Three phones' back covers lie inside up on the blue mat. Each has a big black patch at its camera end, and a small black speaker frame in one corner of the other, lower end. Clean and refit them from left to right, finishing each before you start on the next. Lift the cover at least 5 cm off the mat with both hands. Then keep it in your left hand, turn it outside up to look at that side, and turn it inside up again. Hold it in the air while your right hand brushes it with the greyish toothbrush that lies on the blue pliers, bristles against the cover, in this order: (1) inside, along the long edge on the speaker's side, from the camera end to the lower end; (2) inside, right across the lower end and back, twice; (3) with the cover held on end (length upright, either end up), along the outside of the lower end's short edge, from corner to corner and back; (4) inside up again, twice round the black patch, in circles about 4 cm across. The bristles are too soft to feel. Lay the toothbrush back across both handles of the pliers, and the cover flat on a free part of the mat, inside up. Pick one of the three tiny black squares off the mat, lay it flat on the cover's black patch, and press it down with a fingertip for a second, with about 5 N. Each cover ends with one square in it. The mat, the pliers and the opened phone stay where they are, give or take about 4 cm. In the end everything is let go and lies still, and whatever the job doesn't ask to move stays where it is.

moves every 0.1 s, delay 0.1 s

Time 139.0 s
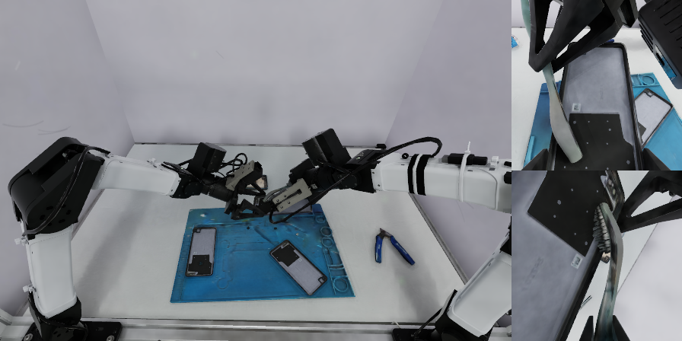C540 R525623378460571557448431550014 L508631366591540494495497400073

R488499479 L500497500
R496497475500501498490 L501497501
R509497474499501498490 L501498500
R517496471498499498490 L501498501
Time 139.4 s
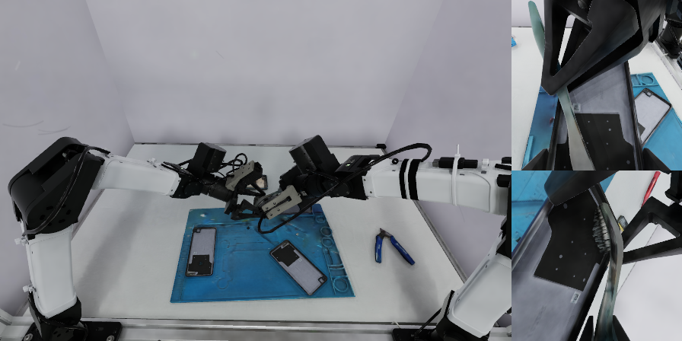C540 R520624374460571558447430549014 L508631366591540494495496400073

R525495475498497499490 L501498501
R531494484498497498490 L500498501
R530495495498497498490
R528495505499496498490
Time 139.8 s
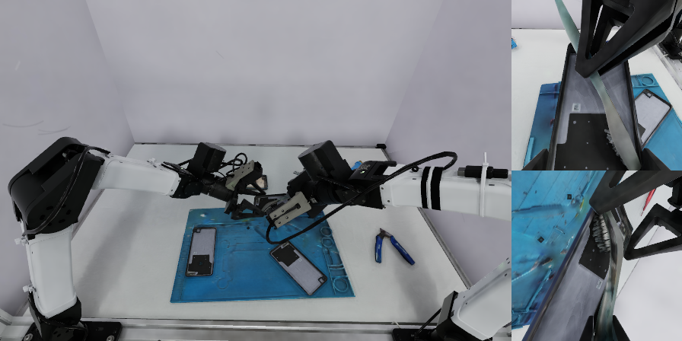C540 R525623368460571558447431549014 L508631366592540494495497400073

R519496516500497499490
R511496521501497500490
R505496516501497499490
R500499513499496497490
